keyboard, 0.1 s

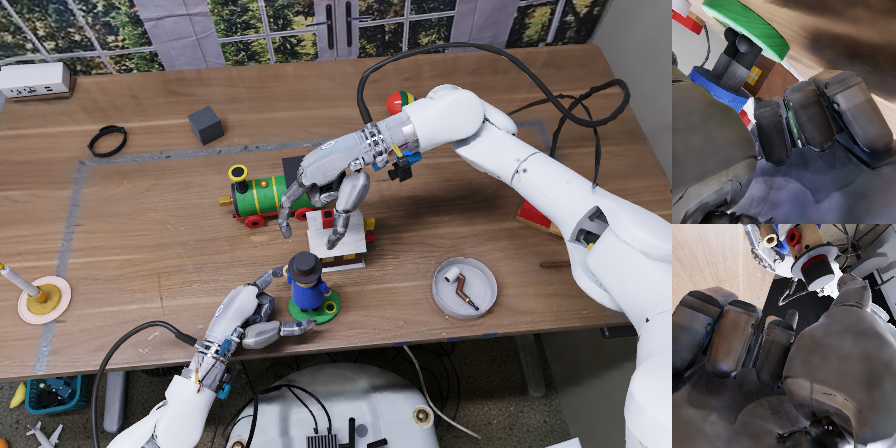R -36 664 366, -20 71 -68, 95 -3 -31, 55, tips -51 -137 228, -48 -205 229, -17 -148 123, 4 -150 118, 19 -160 112. L -60 827 327, 87 42 26, -28 0 96, 84, tips -80 112 224, -84 214 223, -34 144 125, -13 145 122, 3 153 113. Camera 879, 0 86 50, 100 0 0

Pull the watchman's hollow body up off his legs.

R> a1 z2 L> a11 r6 s1 e3 z2
